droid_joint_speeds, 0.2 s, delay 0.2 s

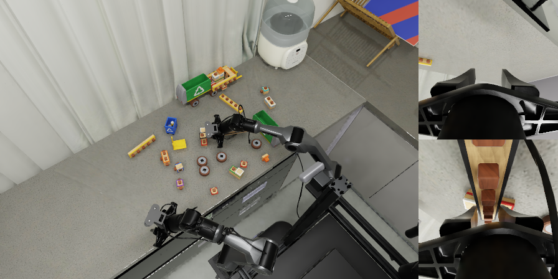R joints 33 133 -121 -5 48 -28, 508 15 64, 46 29 -84, -83 47 -29, 31. L joints 31 59 -58 7 54 -7, 225 469 205, 55 38 -74, -58 82 0, 42. Camera -135 486 1302, 43 -30 -85, -58 -81 0

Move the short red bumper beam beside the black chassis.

[-0.03, -0.01, 0.03, 0.07, -0.03, -0.04, 1.00, 0.00, 0.00, 0.00, 0.00, 0.00, 0.00, 0.51]
